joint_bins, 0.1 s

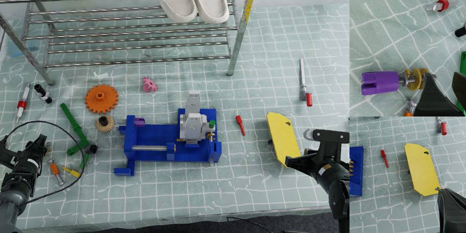R joints -7 42 -42 -1 55 1, 201 -333 210, 60 -13 -79, -18 -98 3, 0. L joints 23 77 -23 28 -7 -75, 298 403 71, 65 24 -72, 70 -54 46, 29. Camera -8 -1 899, 43 -1 -90, -5 -100 -1

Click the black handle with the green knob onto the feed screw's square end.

128 128 128 128 128 128 0 129 128 129 140 122 130 81
